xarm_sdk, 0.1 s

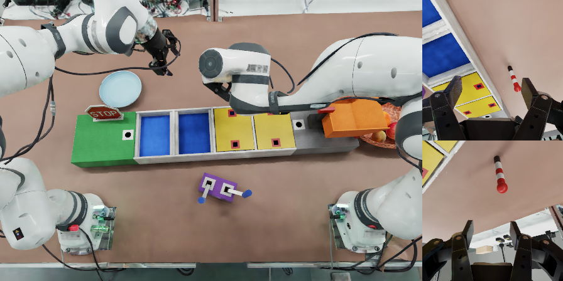R 487 -90 245, 53 -32 -79, 60 80 8, 54. L 488 155 285, 2 -33 -94, 95 -29 12, 75. Camera -80 9 1036, 34 2 -94, -1 -100 -2
right.set_servo_cartesian([487.0, -90.3, 245.5, 174.2, 37.5, 139.6])
right.set_gripper_position(542)
left.set_servo_cartesian([488.3, 154.9, 285.0, 172.6, 17.9, 70.7])
left.set_gripper_position(751)

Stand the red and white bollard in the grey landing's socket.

right.set_servo_cartesian([493.3, -76.8, 192.2, 176.4, 40.6, 143.9])
right.set_gripper_position(546)
left.set_servo_cartesian([470.1, 187.7, 303.2, 172.3, 17.4, 65.3])
left.set_gripper_position(755)
